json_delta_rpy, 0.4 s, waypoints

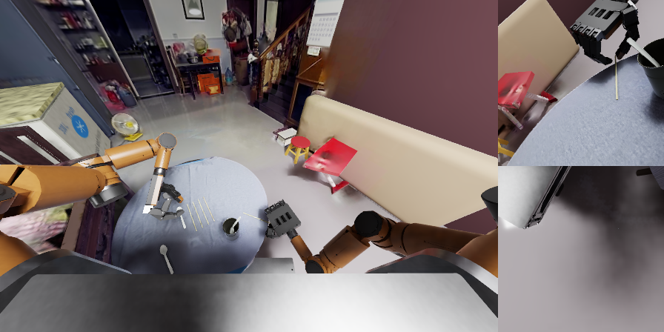R 441 -132 3, 13 1 -99, -97 19 -12, 26, tips -96 -80 142, -88 -103 143, -64 -120 142, -37 -90 43, -19 -109 35. L 428 322 202, 19 -70 -69, -97 -26 0, 42, tips -97 76 148, -97 118 152, -74 135 147, -37 91 42, -18 109 35. Base. Camera 95 -1 805, 71 0 -71, 0 -100 0

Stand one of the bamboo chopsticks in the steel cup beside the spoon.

{"right": {"position": {"x": 0.5, "y": 1.7, "z": -3.1}, "rotation": {"roll": 0.1, "pitch": 0.1, "yaw": -0.2}, "index": {"index_x": -0.5, "index_y": -0.7, "index_z": 0.2}, "middle": {"middle_x": -0.4, "middle_y": -0.6, "middle_z": 0.2}, "ring": {"ring_x": -0.2, "ring_y": -0.2, "ring_z": -0.2}, "little": {"little_x": -0.4, "little_y": -0.3, "little_z": -0.6}}, "left": {"position": {"x": -0.5, "y": -0.1, "z": 0.3}, "rotation": {"roll": 0.0, "pitch": 0.1, "yaw": 0.0}, "thumb": {"thumb_x": -0.6, "thumb_y": 0.8, "thumb_z": -0.7}, "index": {"index_x": -0.3, "index_y": 0.4, "index_z": 0.1}, "middle": {"middle_x": -0.5, "middle_y": 0.7, "middle_z": 0.1}, "ring": {"ring_x": -0.2, "ring_y": 0.2, "ring_z": -0.1}, "little": {"little_x": -0.3, "little_y": 0.3, "little_z": -0.5}}, "base": {"forward": -0.2, "left": -0.1, "turn_left": 0.0}}
